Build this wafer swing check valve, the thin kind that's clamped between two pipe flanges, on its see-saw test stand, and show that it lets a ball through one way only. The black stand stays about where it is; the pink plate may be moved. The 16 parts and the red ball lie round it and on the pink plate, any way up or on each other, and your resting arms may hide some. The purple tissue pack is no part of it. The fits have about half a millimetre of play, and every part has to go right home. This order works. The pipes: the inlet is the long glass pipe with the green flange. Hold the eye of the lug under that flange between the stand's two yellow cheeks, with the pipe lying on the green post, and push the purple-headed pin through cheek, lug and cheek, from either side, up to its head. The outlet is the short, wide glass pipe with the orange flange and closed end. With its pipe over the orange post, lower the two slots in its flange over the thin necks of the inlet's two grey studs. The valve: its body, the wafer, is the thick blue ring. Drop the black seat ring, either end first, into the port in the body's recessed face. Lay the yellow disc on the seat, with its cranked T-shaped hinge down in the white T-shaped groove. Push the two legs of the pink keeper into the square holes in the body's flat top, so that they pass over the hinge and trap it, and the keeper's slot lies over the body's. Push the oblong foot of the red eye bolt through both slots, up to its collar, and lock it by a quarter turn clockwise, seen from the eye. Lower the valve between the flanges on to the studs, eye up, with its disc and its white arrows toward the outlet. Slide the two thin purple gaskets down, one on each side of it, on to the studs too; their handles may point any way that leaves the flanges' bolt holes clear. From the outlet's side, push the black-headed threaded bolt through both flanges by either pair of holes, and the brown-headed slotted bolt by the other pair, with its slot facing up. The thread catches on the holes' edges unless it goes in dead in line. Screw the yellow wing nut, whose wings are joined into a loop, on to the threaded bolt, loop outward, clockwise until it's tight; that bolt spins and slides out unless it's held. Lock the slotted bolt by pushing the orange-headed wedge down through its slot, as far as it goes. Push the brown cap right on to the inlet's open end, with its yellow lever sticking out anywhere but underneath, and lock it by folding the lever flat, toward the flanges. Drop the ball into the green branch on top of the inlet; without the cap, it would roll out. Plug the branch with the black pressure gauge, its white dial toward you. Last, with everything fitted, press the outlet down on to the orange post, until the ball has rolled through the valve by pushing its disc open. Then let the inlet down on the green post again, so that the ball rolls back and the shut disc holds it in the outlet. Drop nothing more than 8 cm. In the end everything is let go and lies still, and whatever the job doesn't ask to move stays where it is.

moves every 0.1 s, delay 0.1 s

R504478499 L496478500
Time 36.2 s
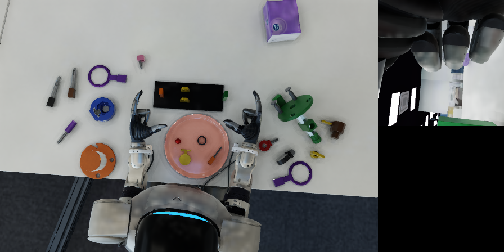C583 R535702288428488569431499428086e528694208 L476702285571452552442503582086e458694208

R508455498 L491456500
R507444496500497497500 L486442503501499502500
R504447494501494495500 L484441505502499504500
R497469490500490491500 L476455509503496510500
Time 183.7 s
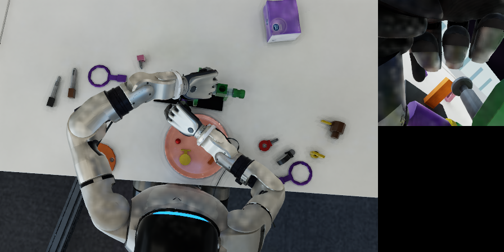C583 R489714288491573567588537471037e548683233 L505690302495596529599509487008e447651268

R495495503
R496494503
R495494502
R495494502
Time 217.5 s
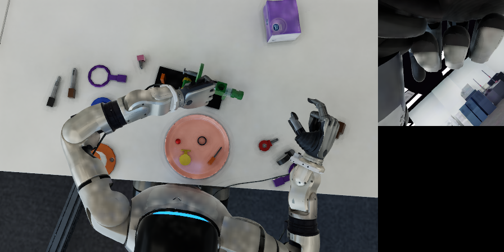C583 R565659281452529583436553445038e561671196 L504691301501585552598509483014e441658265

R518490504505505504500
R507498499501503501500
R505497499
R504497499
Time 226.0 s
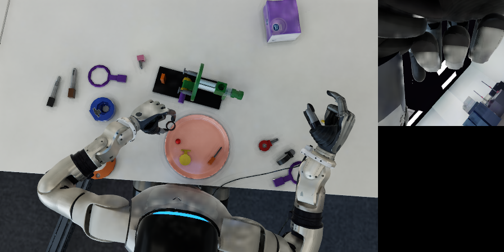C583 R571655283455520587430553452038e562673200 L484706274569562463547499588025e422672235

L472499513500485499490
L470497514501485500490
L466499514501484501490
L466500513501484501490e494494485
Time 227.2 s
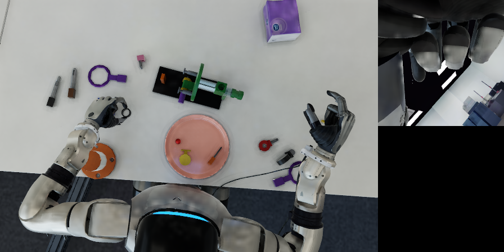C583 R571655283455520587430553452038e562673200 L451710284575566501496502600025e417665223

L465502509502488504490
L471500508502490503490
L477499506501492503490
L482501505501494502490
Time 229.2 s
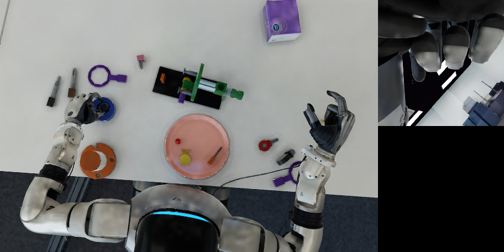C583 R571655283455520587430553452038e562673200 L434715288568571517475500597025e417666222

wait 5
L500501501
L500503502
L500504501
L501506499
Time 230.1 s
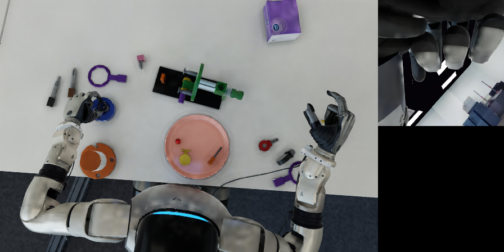C583 R571655283455520587430553452038e562673200 L434714289568571518475499597025e417666223

L502505499
L502503499
L502502499
L502502499
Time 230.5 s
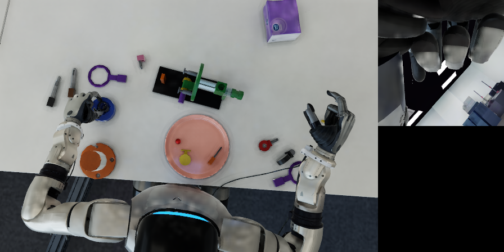C583 R571655283455520587430553452038e562673200 L434715289567572518475499597025e417667223

L502502499
L501502499
hold
hold
hold
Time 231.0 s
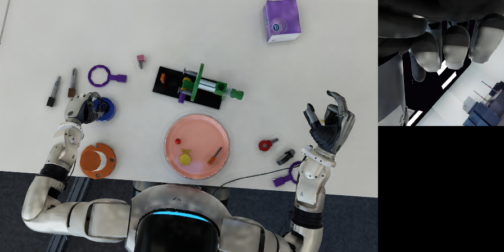C583 R571655283455520587430553452038e562673200 L434715289568571518475500597025e417667223

L500499500
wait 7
L500499500501500500514
L500500500501500500514
L500500500501500500512
hold
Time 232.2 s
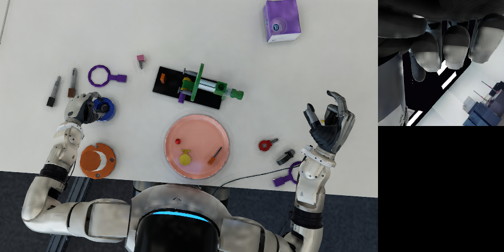C583 R571655283455520587430553452038e562673200 L434715289568571518475499597031e417667223

hold
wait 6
L493491498
L486483496
L502483505500505500500
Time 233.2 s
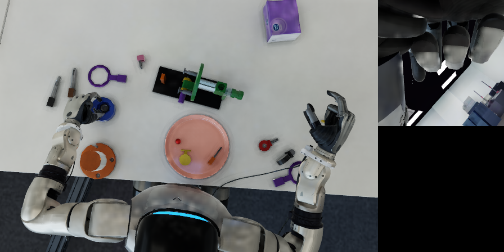C583 R571655283455520587430553452038e562673200 L432714288567572518475499597032e417666223

L524486517501510499500
L532494518500511499500
L532502513497512501500
L533503513497512501500
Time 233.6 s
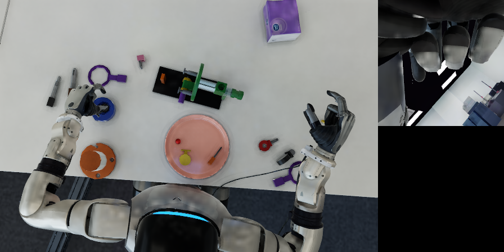C583 R571655283455520587430553452038e562673200 L440709294570570512486497599032e417666228

L532503514497511501500
L531504513497511502496
L533503514498512502500
L531503514498512502500
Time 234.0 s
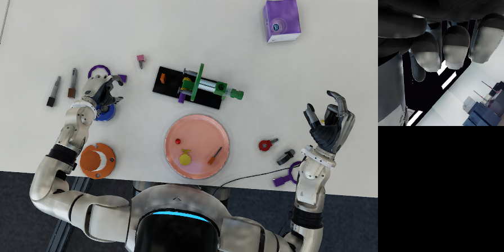C583 R571655283455520587430553452038e562673200 L451708300571570503498498600032e420669235

L532503515498512502500
L532502515498512502500
L531501514498511502500
L520502508499507502500
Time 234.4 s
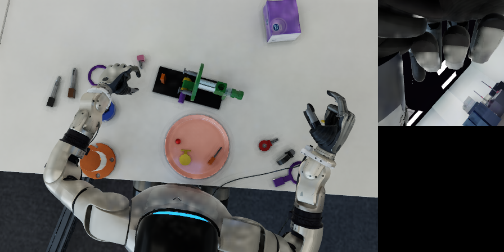C583 R571655283455520587430553452038e562673200 L462708306571570493512498599032e426672243

L516502507499506501500
L516500507500506501500
L518498509500507501500
L514498507500506501500
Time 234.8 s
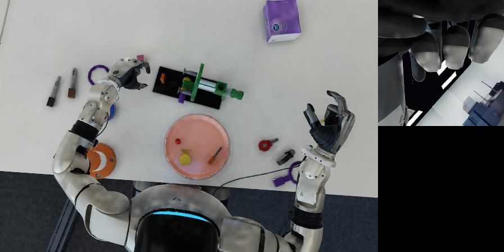C583 R571655283455520587430553452038e562673200 L468708309570571487518499598032e430673248

L512499506500505501500
L511498504500504501500
L511498504500504501500
L510497505500504500500
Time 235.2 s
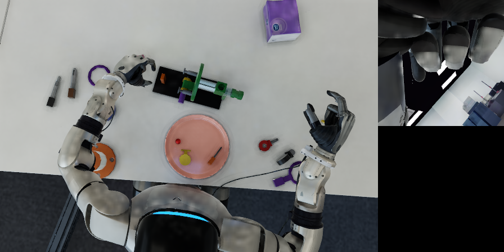C583 R571655283455520587430553452038e562673200 L471709311569571484522500597032e433673252

L510497505500504500500
L509497504500504500500
L507497502501503501500
L505497501
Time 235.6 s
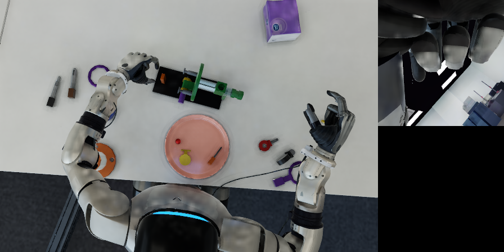C583 R571655283455520587430553452038e562673200 L474709312569571482525500597032e435673253

L504497501
L504497501
L503497501
L503497501
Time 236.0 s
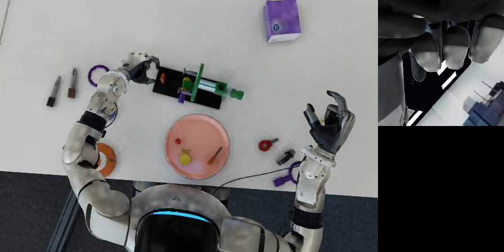C583 R571655283455520587430553452038e562673200 L474709312568571482526500597032e435673254

L502497501
L502498501
hold
hold
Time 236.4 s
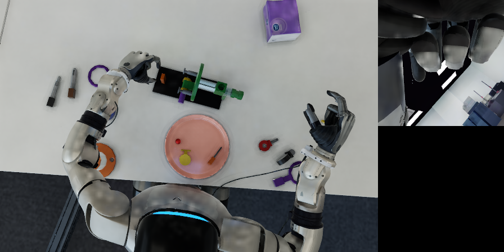C583 R571655283455520587430553452038e562673200 L475708312568571482527499596032e435672254

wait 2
L503504499
L506507498499500500500
L507508498
L504508498
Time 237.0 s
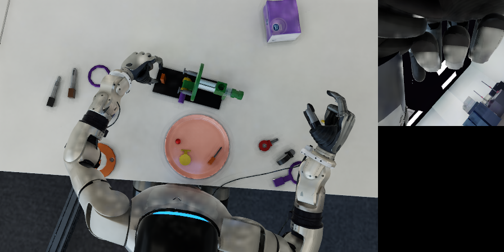C583 R571655283455520587430553452038e562673200 L476709312568571481527500596032e436673254

L503507499
L504508498
L504509498
L504508498
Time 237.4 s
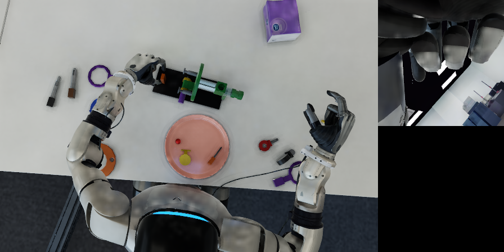C583 R571655283455520587430553452038e562673200 L478711311568571481527500596032e437674254

L501506499
L499504499
L498503499500500500470
L499502499500500500470
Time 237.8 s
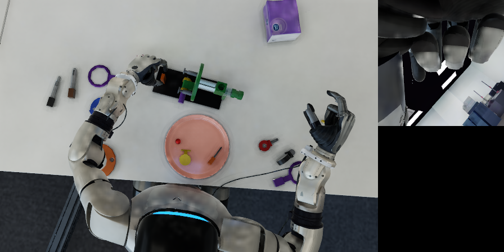C583 R571655283455520587430553452038e562673200 L479712311568571481527500596025e438675254

L499502500500500499486
L499502500500500500486
L499502500500500500486
hold
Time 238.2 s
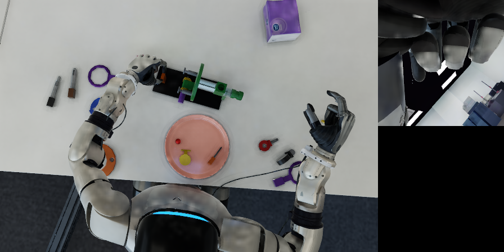C583 R571655283455520587430553452038e562673200 L479712311568571480528500596017e438675254

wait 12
L499501495500497500490
L498501491500495500490
L499500487499494500490
L499500485498494500490
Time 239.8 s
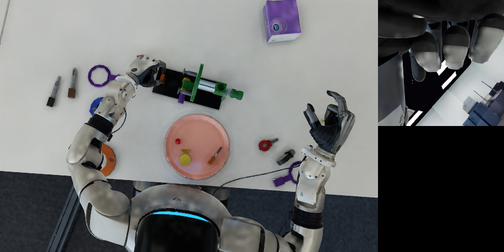C583 R571655283455520587430553452038e562673200 L479712309569571485523498597018e436676252

L500500484498494500490
L500500484498494500490
L500500486498495501490
L501500487498496500490
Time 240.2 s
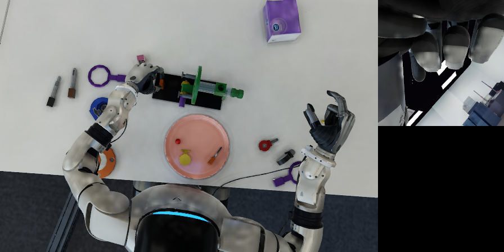C583 R571655283455520587430553452038e562673200 L478712306570571491515498599018e434677248

L501500488498497500490
L501500488499497500490
L500500488499497500490
L501500488499497500490
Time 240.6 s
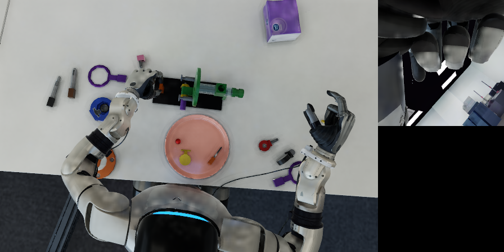C583 R571655283455520587430553452038e562673200 L478712302570571495508498600018e432678245

L501501491
L501501494
L502501496
L502501496
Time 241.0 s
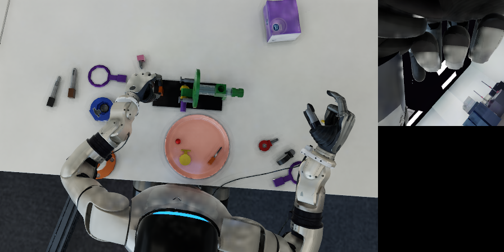C583 R571655283455520587430553452038e562673200 L478712301570571497506498600018e432679244

L502501496
L502501496
L502500497
L502500498
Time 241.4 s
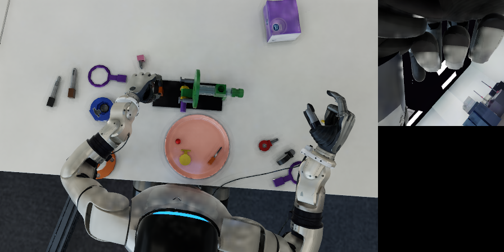C583 R571655283455520587430553452038e562673200 L478712301570571497506499600018e432679244

L501500498
L501500499
hold
hold
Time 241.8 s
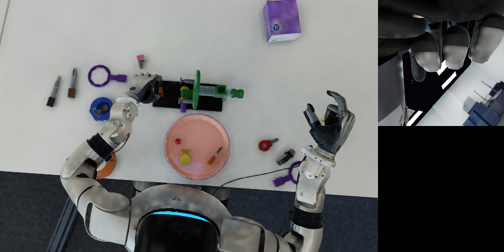C583 R571655283455520587430553452038e562673200 L478712300570571496507499600018e432679244

hold
L501500499499500500514
L501500500500500500513
L501500500500500500510
L499499503
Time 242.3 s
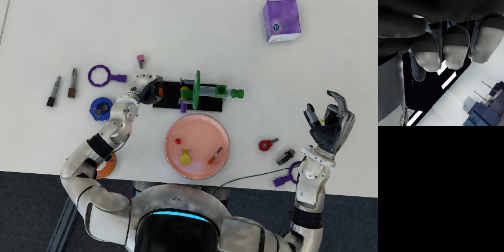C583 R571655283455520587430553452038e562673200 L478713299570571493508501600023e432679244

L499499503
L499499503
L498499503
L498499502
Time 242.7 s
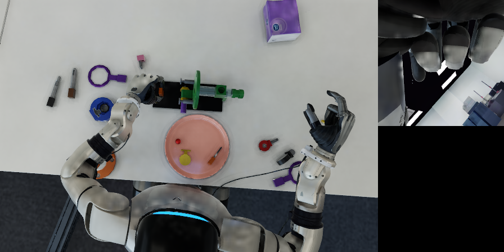C583 R571655283455520587430553452038e562673200 L479713299570571494508500600024e432679244

L498499501
hold
hold
hold
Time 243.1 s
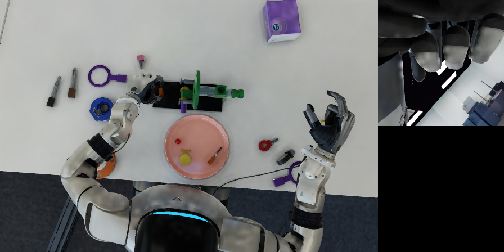C583 R571655283455520587430553452038e562673200 L478712300570571495508500600024e431678243

L491491501
L482483501500501500500
L479478494500508501500
L483478487501516500500
L490482482502521500500
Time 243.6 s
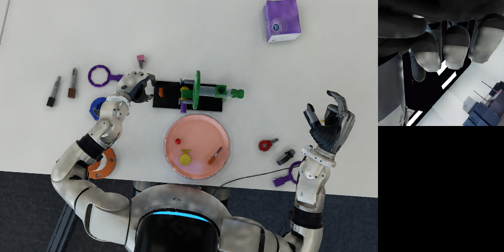C583 R571655283455520587430553452038e562673200 L472708299568573492512500599024e427675242

L496485480502522500500
L499489480502522501500
L499491480502522501500
L501493479502522501506
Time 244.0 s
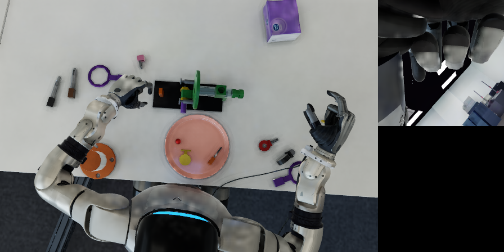C583 R571655283455520587430553452038e562673200 L469703292563574477537498593024e422669239

L502495479502522501506
L503497478502522501507
L503499478502522502505
L505501478502522503509
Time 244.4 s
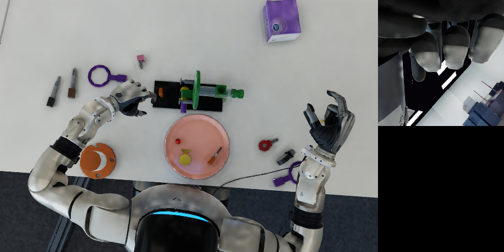C583 R571655283455520587430553452038e562673200 L470701285554575463560496580029e420666239

L506502478502522503508
L508505478501522503508
L509506477501522503505
L512508477501521502506
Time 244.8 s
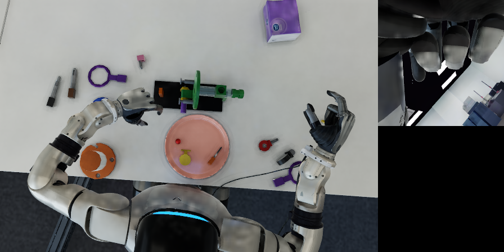C583 R571655283455520587430553452038e562673200 L473702278541578453579496561037e421665240

L513509476501521502505
L516510476501522503500
L516511476502522503500
L518513475502522503500
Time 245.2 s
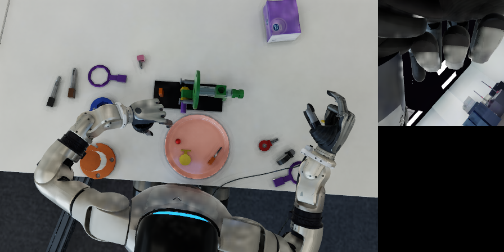C583 R571655283455520587430553452038e562673200 L478704271526580447592496539041e423668243

L520515474501522503500
L522516475501522503500
L521516477501519503500
L514513483501514503500
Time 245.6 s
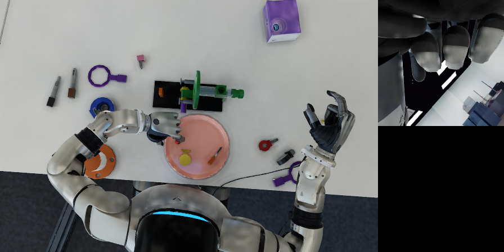C583 R571655283455520587430553452038e562673200 L486709263510582444599497514041e428672247

L512512487500511503500
L511510489500509502500
L511510490500507501500
L508508492500506501500
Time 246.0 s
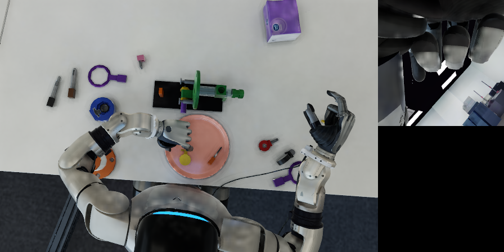C583 R571655283455520587430553452038e562673200 L491712259501583445600499501041e433675249

L507507494500505501500
L507505494499504501500
L506505494499504501500
L506505495500504501500
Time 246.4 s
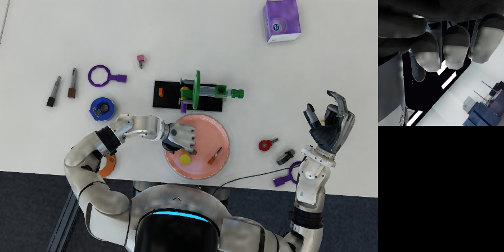C583 R571655283455520587430553452038e562673200 L493714257498584445600500496041e435677250

L506505495500504501500
L504503496500503501500
L502502497
L501501498
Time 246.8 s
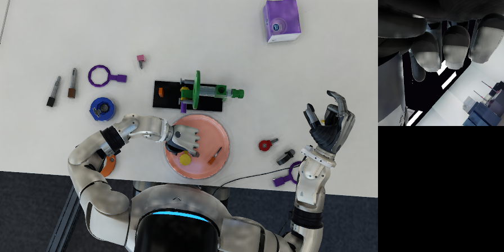C583 R571655283455520587430553452038e562673200 L495716256495584446600501492041e437678250

L501501498
L501500498
L501500498
hold
hold
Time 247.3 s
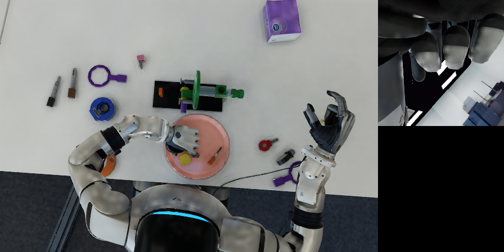C583 R571655283455520587430553452038e562673200 L495716255494584446600501492041e437678251

hold
hold
L501499500
L502500500499500499500
hold
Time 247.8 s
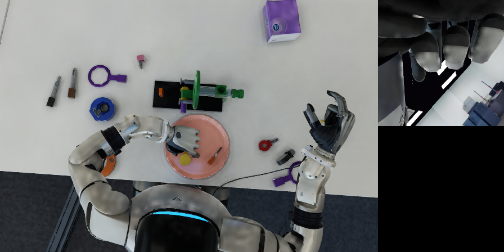C583 R571655283455520587430553452038e562673200 L495716255495584446600501492041e437678251

hold
hold
hold
hold
hold
